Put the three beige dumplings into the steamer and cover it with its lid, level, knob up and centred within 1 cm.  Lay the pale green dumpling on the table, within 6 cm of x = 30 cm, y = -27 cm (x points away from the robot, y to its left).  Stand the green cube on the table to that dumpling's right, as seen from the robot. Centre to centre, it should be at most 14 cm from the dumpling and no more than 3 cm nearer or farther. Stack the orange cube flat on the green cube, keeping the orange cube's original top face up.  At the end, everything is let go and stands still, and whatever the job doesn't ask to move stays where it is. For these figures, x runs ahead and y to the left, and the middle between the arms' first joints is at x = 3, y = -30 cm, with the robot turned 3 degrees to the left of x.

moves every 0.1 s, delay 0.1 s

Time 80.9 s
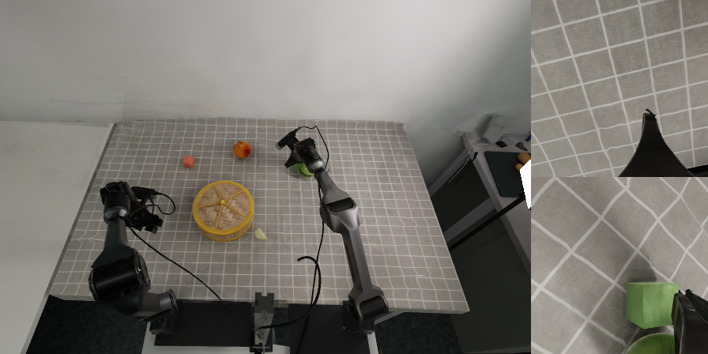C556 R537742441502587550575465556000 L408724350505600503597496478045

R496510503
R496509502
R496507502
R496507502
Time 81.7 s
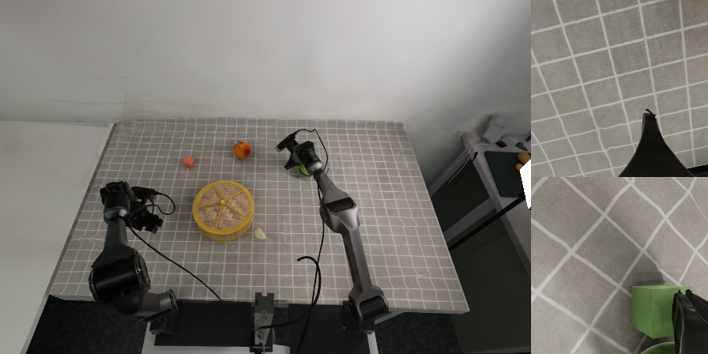C556 R537746442502586551575465556000 L408724350505600503597496478045

R496508502
R496508502
R496508502
R496510501
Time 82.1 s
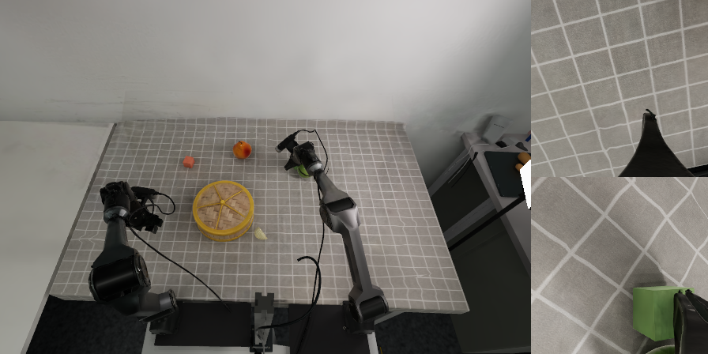C556 R537746442502586551575465556000 L408724350505600503597496478045

R496511501
R496511501
R496509501
R496508501
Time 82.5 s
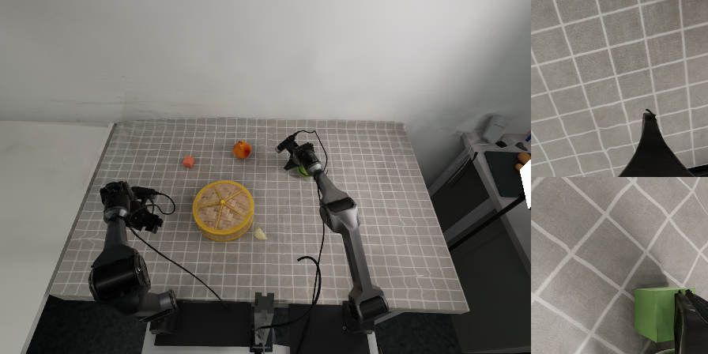C556 R537747442502585552575464556000 L408724350505600503597496478045

R497509500
R497508500
R497508500
R497508500
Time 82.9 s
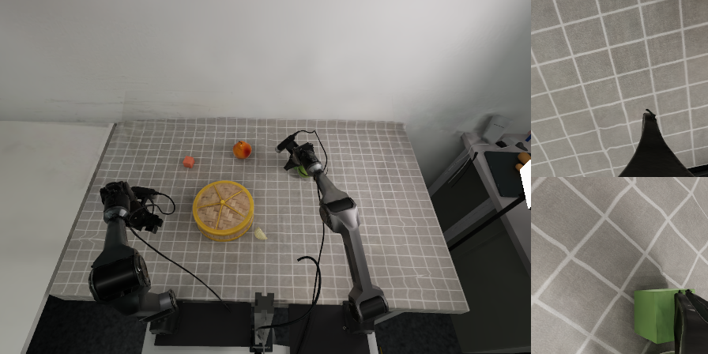C556 R537747442502585553575464555000 L408724350505600503597496478045

R498508499
R498507498
R499507498
R500500500500500500500
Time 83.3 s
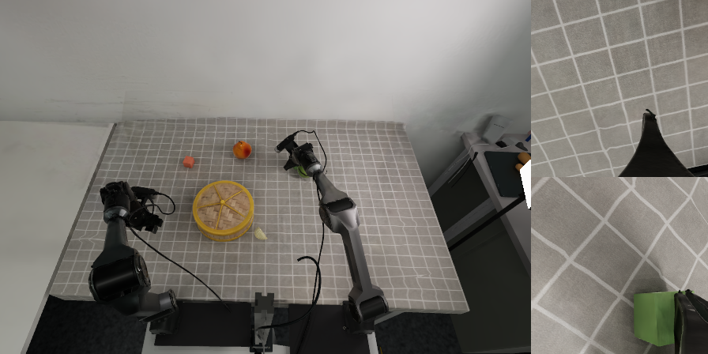C556 R536747443502584554575463555000 L408724350505600503597496478045

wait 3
R499501500
R497502499
R495502499
R493502499
R491502498
R489502498
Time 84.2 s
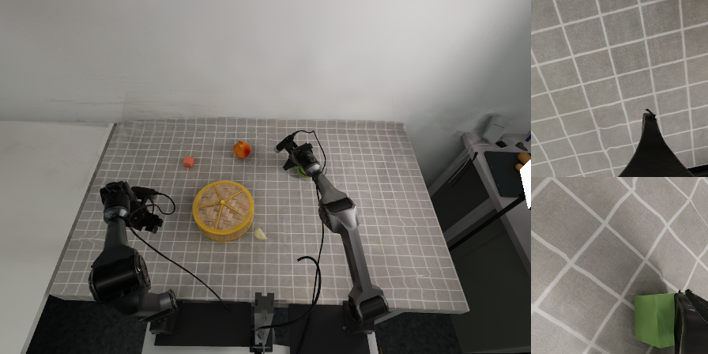C556 R536747443503584554575462554000 L408724350505600503597496478045

R490502497
R492502496
R495502496
R497502496
